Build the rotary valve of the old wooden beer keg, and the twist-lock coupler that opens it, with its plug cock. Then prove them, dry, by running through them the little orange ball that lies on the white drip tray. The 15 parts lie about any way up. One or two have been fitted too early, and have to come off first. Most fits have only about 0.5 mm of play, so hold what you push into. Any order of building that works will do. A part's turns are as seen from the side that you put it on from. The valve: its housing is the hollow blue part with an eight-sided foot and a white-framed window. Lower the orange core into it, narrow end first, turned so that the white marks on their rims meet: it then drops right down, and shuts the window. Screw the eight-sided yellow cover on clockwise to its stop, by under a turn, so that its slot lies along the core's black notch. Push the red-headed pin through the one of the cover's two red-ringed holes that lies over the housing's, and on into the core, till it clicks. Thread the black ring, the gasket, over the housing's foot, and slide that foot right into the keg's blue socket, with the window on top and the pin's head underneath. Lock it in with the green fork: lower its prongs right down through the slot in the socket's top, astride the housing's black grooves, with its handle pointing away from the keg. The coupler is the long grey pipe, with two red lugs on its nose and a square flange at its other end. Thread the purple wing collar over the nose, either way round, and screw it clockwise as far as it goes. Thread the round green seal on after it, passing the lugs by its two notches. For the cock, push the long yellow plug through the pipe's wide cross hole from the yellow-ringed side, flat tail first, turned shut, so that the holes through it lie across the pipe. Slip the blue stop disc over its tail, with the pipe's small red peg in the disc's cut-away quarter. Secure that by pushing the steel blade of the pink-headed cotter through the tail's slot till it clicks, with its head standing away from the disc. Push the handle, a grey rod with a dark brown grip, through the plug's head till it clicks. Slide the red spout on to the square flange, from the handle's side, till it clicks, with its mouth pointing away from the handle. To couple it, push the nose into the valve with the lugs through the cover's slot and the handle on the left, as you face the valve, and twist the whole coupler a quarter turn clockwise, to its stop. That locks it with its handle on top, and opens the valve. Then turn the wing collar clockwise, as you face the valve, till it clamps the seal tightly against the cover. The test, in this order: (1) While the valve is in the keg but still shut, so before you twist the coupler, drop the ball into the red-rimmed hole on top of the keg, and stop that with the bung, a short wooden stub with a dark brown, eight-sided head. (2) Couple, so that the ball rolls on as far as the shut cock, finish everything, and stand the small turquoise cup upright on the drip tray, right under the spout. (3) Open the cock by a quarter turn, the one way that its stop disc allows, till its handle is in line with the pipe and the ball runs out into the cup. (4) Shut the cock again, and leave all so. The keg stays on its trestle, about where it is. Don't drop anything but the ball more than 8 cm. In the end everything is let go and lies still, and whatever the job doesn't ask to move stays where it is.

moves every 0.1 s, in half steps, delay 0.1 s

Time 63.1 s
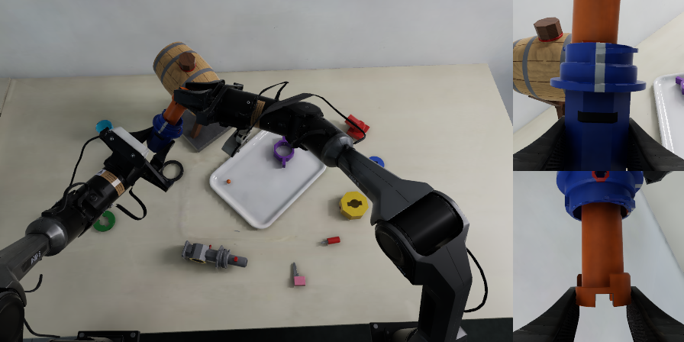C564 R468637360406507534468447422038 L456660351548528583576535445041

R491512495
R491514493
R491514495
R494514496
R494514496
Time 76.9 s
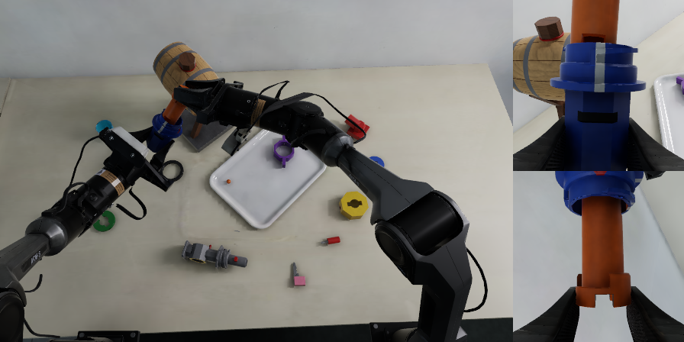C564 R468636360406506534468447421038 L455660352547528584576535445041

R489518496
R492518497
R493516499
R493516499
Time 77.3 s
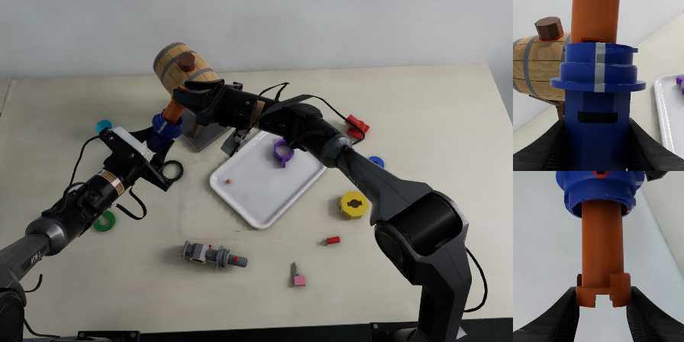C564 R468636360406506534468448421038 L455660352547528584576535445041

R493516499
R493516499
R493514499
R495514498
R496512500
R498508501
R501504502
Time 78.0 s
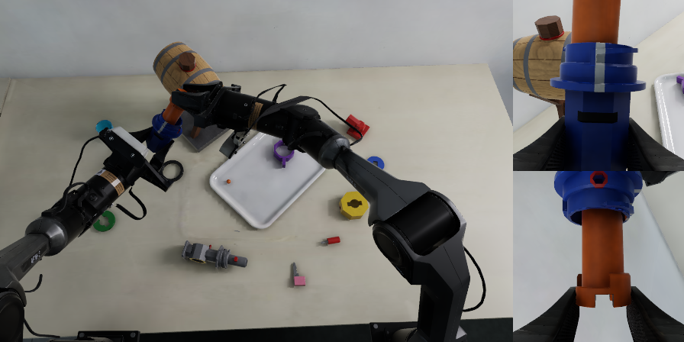C564 R467637360406506534468447421038 L455661352547528584576535445041

R501504502
R501504502
R501504502
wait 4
R505502507
R508500509498502501490
R508500508
R502504504
R498506501
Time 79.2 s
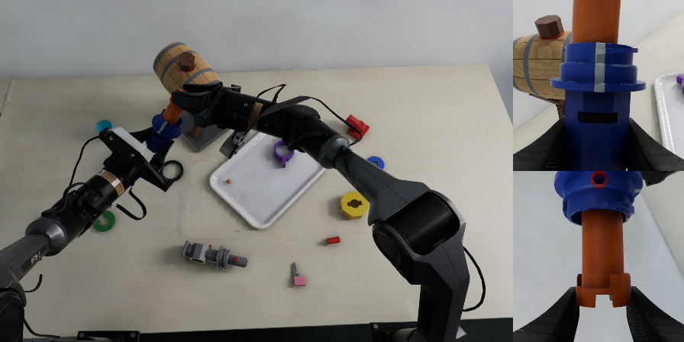C564 R467638360406506534468447422038 L455661352547528584576535445041

R498506501
R498506501
R500504500
R500504500
R501504502
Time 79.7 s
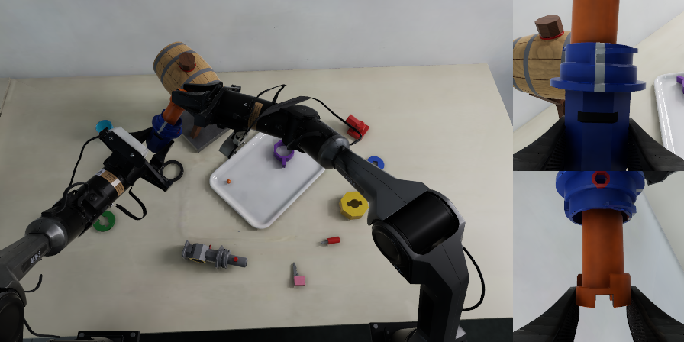C564 R467638360406506534468446422038 L455661352547528584576535445041

R501504502
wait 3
R505500502
R511496504
R507498506
R503498507
R504498505
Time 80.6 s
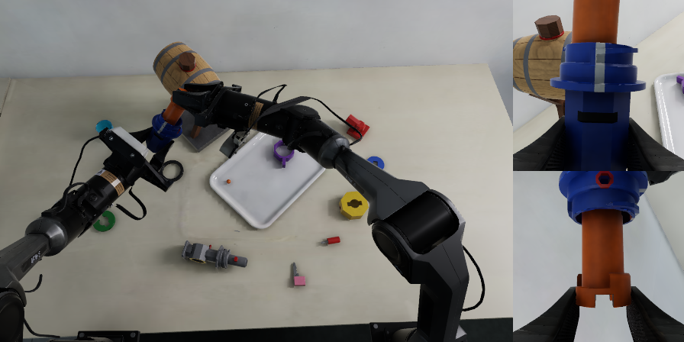C564 R467638360406506534468447422038 L455661352547528584576535445041

R506498504
R508498503
R509500501
R507498497
R506498493
R503496492
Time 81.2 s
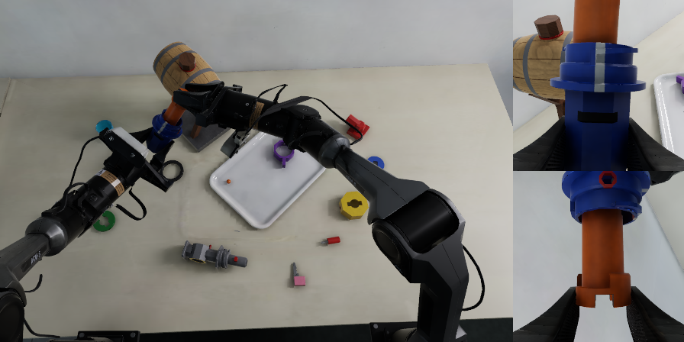C564 R468638361406506534468446422038 L455661351547528583576535445041

R501492491
R499490492 L499496503
R497488493
R497488497
R497488499 L499496503
R498488501
R500488504
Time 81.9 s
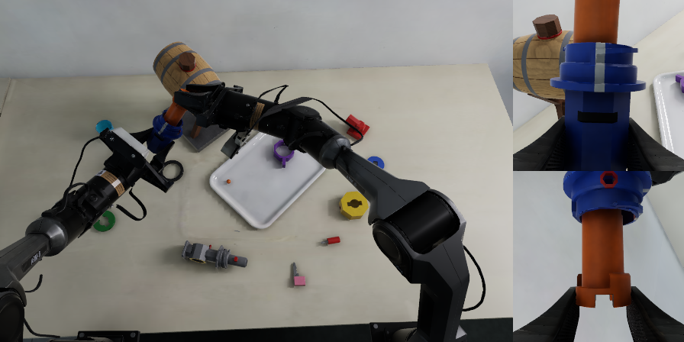C564 R468639361406507535467446422038 L455661351547528583576535445041

R498494501
R496500495
R496500495
R497500497
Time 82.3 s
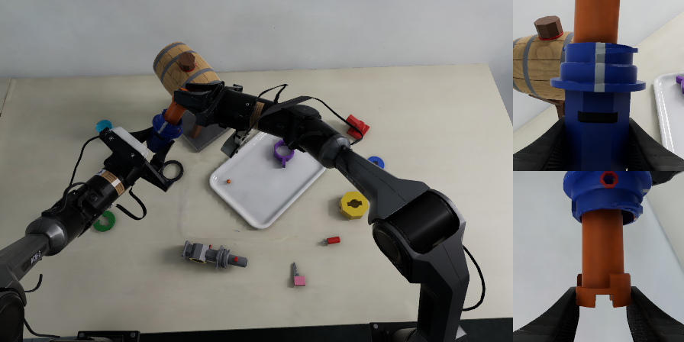C564 R468638361406507535467447422038 L455661351547528584576535445041

R496500495
R497500497
R498500496
R498500496
R498500496
R498500496
R497500497
R498500496
hold
R498500496
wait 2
R503492501
R508484503
R508484503
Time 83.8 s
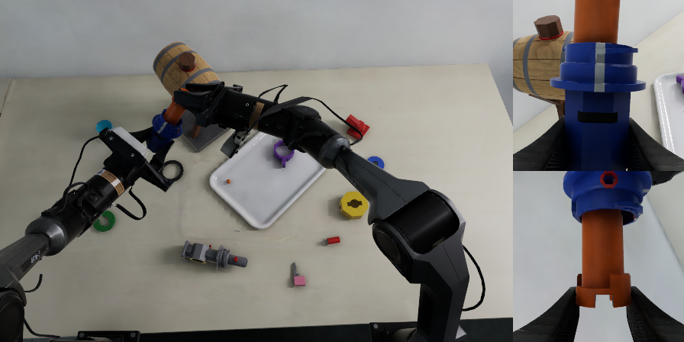C564 R468638361407506535467446422038 L455661352547528583576535445041

R508484503
R505484502
R505484502
R505484502
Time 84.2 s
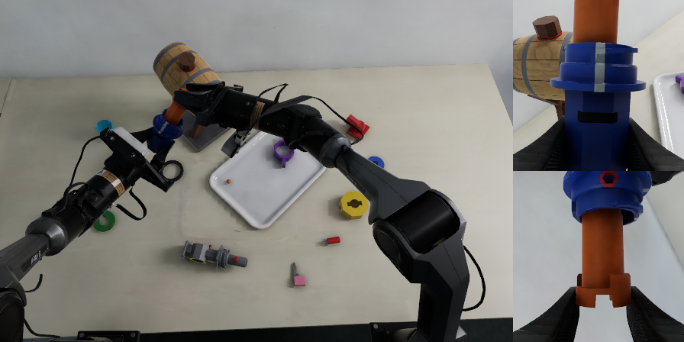C564 R468638361406507535467446423038 L456661351548528583576535445041

R505486502
R505486502
R503488501
R502488499
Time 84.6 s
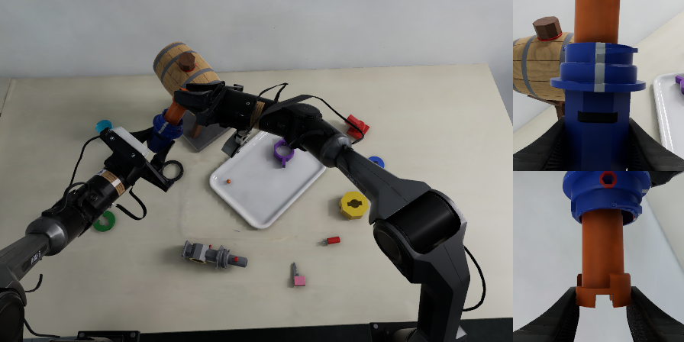C564 R468638361406508534467446422038 L456661351548528583576535445041

R500490500
R500492500
R500494500 L497504499
R500496500 L497504499
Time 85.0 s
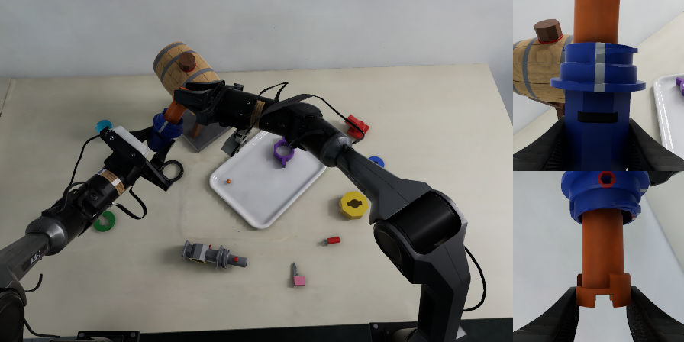C564 R468637361406507534467446422038 L456660352548527583576535445041

L497504499
L497506499
L497504499
L499504498
R502492499503500501490 L499504498
R503488497505500502490 L499504498
R503490497 L499506498
R501494497 L499506498
R501498497 L499506498
L499506498
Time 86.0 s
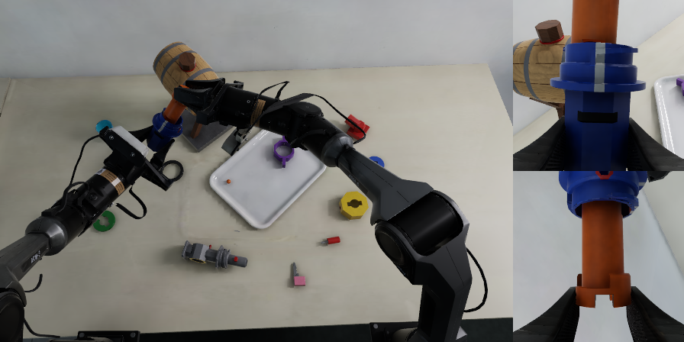C564 R468636360406506535468448421038 L456660352548527584576535445041

L499504498
L499504498
L499504498
hold
hold
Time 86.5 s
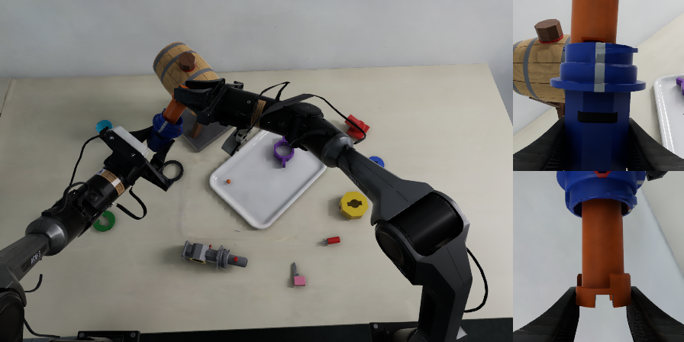C564 R468636360406506534468448421038 L456660352548527584576535445041

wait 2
R500502500499500498490
R500504500498500496490
R497504499
R497506497
R495508498
R495510498
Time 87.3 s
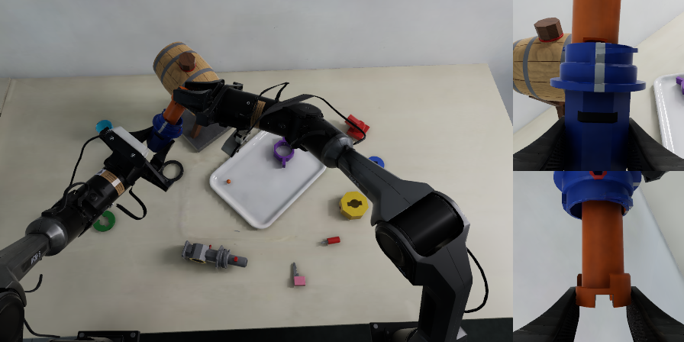C564 R468636360406506534468448421038 L456660352548528584576535445041

R496512500
R494514501
R497512503
R497510503
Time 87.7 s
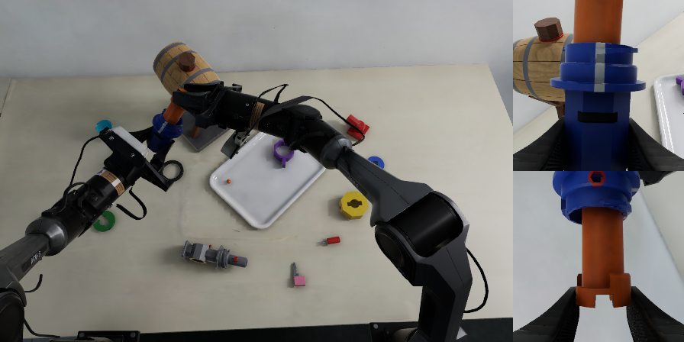C564 R468637359406506534468448421038 L456660352548528584576535445041

R498510505
R498510505
R498510505
R498510505
R500508504
R500508504
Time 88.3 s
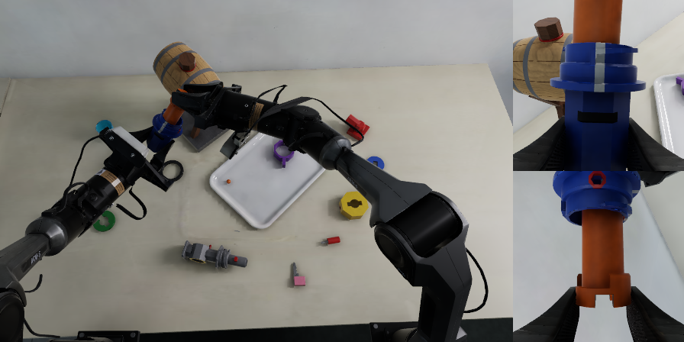C564 R467637359406506534468448421038 L456660352547528584576535445041

R500508504
R499506503
R501506502
R501504502
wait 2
R503496503
R509490505
R508490503
R505490502
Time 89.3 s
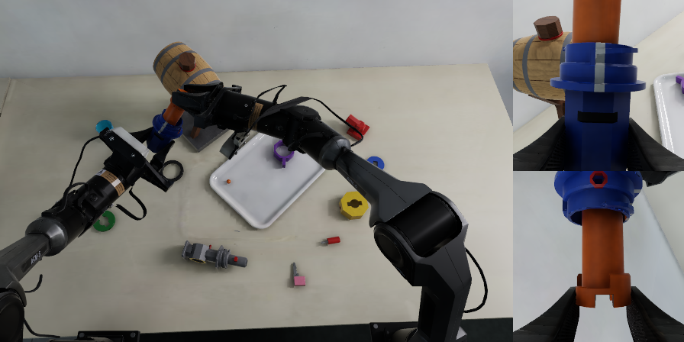C564 R467637359406507534467447422038 L456661351547528583576535445041

R505490502
R505490502
R505490502
R505490502
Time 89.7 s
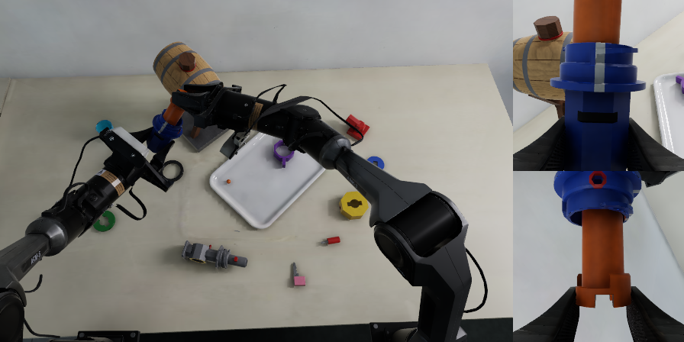C564 R467637359406507534467447422038 L456661351547528583576535445041

R505490502
R505492502
R503492501
R502492499
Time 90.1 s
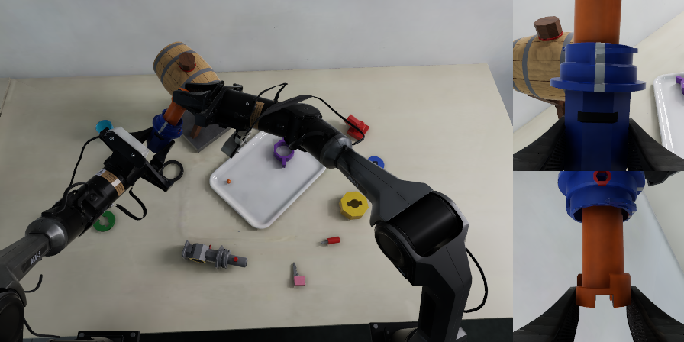C564 R468637360406508534467448422038 L456661351547528583576535445041

R501494497
R499496498
R499496498
R499496498
R499496498
R499496498
R499496498
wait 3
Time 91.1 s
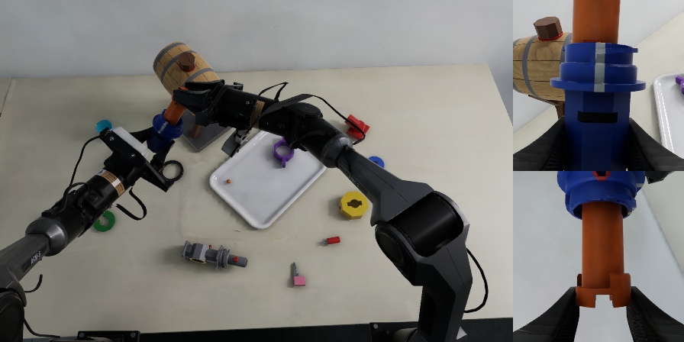C564 R468637360406507534467448421038 L456661351547528583576535445041

hold
R502504499
R504508500496500500490
R502508499
R499510498497498497490
R497512497
R494514496
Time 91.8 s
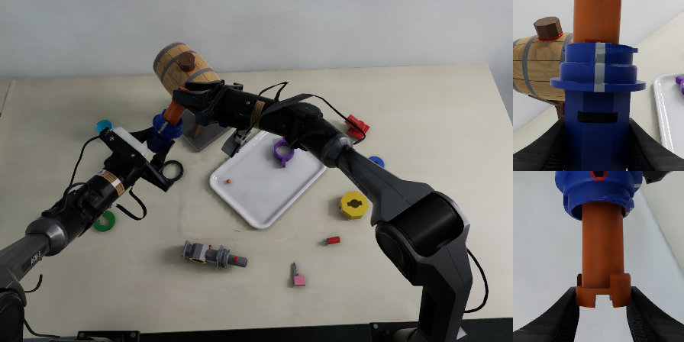C564 R468636360406507534467447422038 L456660351547528583576535445041

R494514496
R492516497
R492516497
R492516497
R495516498
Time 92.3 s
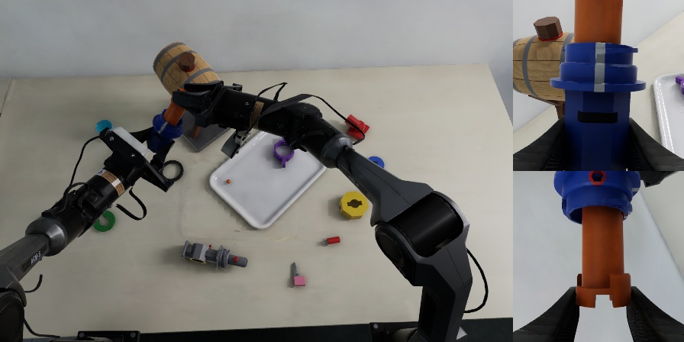C564 R468637359406508533468448421038 L456660351547528583576535445041

R496516500
R496516500
R496516500
R496516500
R497516499
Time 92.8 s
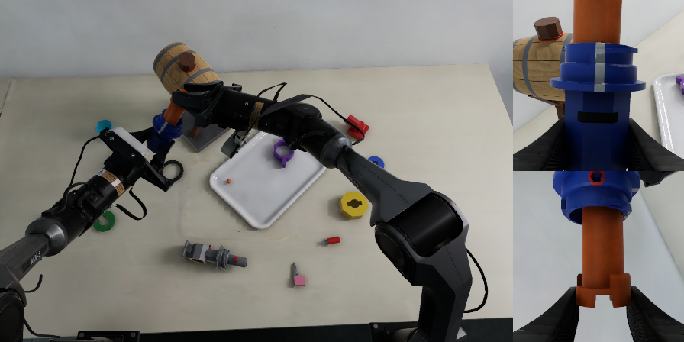C564 R467637359406508533468447421038 L456660351548528583576535445041

R497512499
R500510500
R500510500
R500510500
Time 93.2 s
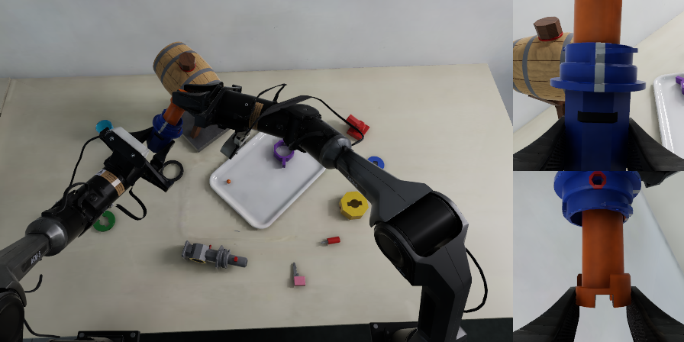C564 R467638359406508534467447422038 L456661351547528583576535445041

R500508500
R500508500
R500508500
R500506500
R500506500
R500504500
R498504501
R500504500
R500504500
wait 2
R503496503
R509490505
R508490503
R505488502
R503484501
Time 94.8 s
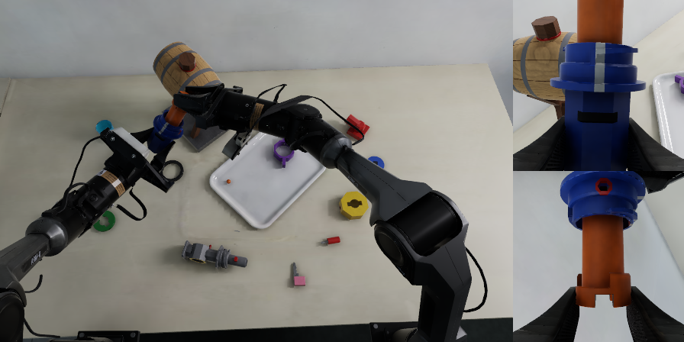C564 R468639359406510533467447422038 L456661351548528583575535445041

R503482503
R504480505
R504480505
R504480505
R504482505
R504484505
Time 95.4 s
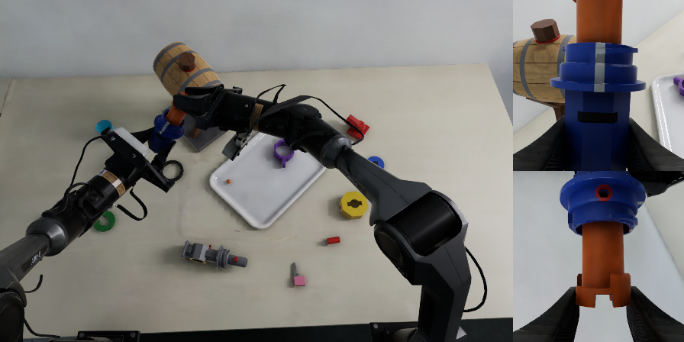C564 R468639359406510533467447422038 L456660351548527583575535444041

R503484503
R503488501 L498504501
R503490501 L500504500
R502492499
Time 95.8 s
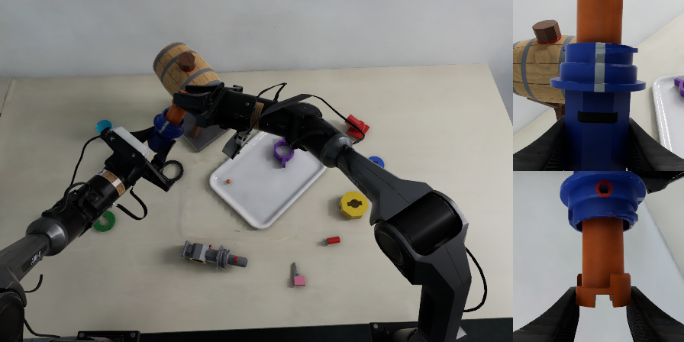C564 R468638359406509533467447422038 L456660351548527583576535445041

R502492499
R502492499 L498504501
R500494500
hold
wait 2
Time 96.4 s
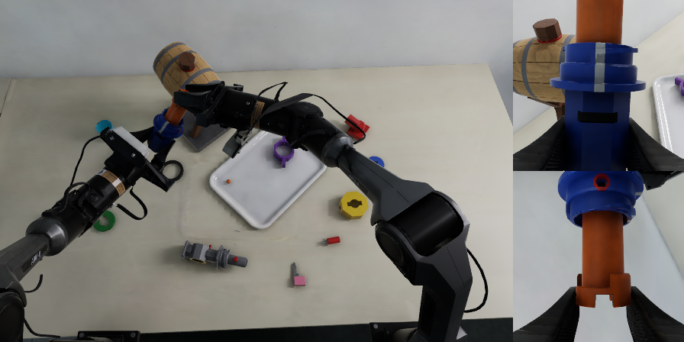C564 R468637359406509533467447422038 L456660351548527583576535445041

hold
R500502500
R498504501
R497506499
R495510498
R494514496
R493514494
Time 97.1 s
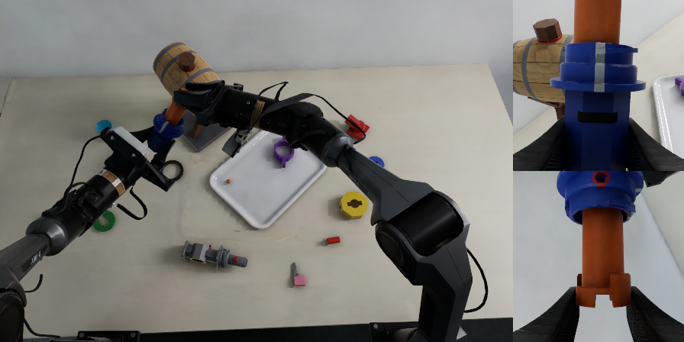C564 R468637360406508533467447422038 L456660351548527583576535445041

R493516494
R493516494
R493516494
R493516494
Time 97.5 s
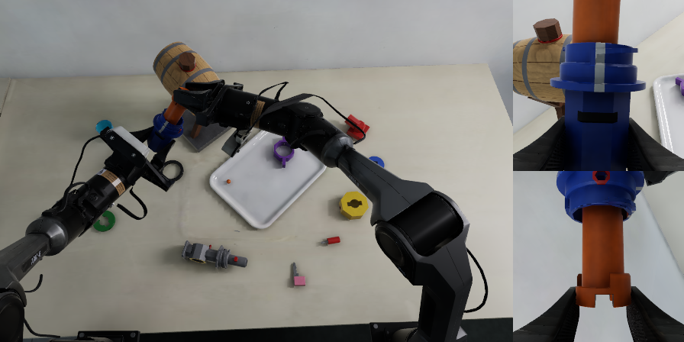C564 R468637360406508534467447421038 L456660352548528583576535445041

R496514495
R497512499
R497510499
R497508499
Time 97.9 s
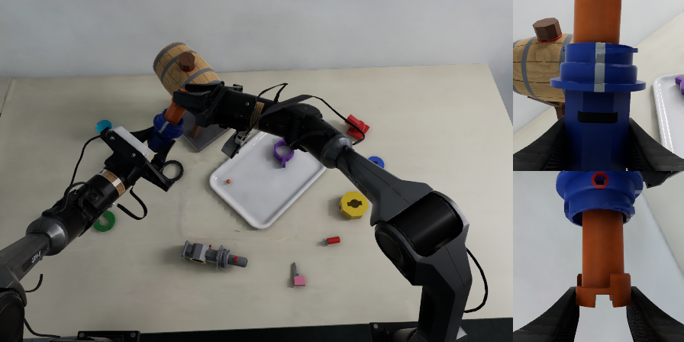C564 R468637360406508534467447422038 L456660352548528583576535445041

R500508500
R500508500
R498506501
R498506501
R499504498
hold
L502496499
R503502501
R504502500
R505502502
R504504500
R504506498
R504508498
R501510497
R498510494
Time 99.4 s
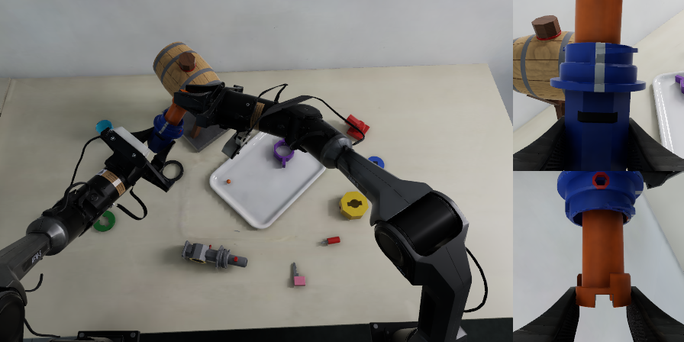C564 R468638360406508534467447422038 L456661351548528583576535445041

R498504496
hold
R503496501
R503494501
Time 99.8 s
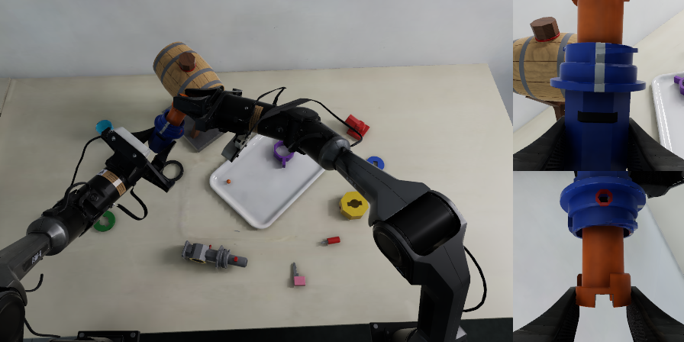C564 R467640359406509533467447422038 L456661351548528583575535444041

R503494501
R503496501
R503496501
R503496501
R503496501
R503496501
R503496501
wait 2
R497506499
R491514495
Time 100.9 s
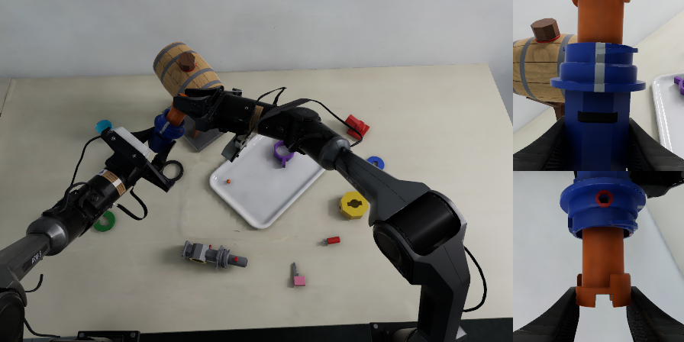C564 R467640359406509533468447422038 L456660351548528583575535445041

R486520493
R481526491
R483522492
R484522494
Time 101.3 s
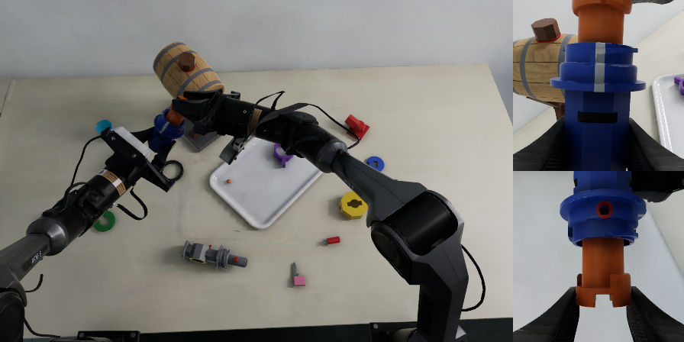C564 R467641358406508533468447422038 L456660351548528583575535445041

R486520493
R485522491500502500490
R486522493
R486520493
